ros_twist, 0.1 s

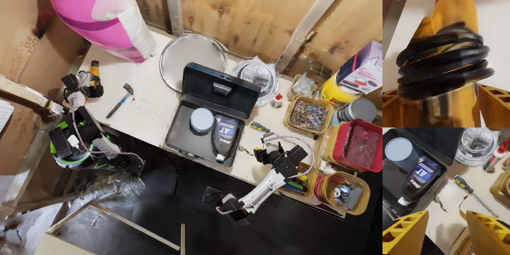R 298 -333 232, 43 39 -81, 67 -74 0, 57. L 289 604 31, 44 16 -88, 35 -94 0, 88. Camera 57 -75 1419, 17 7 -98, 37 -93 0

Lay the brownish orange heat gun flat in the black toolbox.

right_twist: {linear: {x: 0.000, y: 0.000, z: 0.000}, angular: {x: 0.00, y: 0.00, z: 0.00}}
right_gripper: {position: 0.058}
left_twist: {linear: {x: -0.009, y: -0.016, z: 0.064}, angular: {x: -0.05, y: 0.09, z: 0.00}}
left_gripper: {position: 0.046}
